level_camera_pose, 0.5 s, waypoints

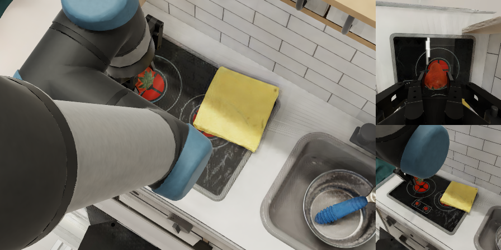R -72 844 376, 7 99 12, 52 -14 84, 36. Camera 962, 0 94 33, 100 0 0
R482711344507599512552486584036

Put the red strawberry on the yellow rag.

R507710339511598517551480583000
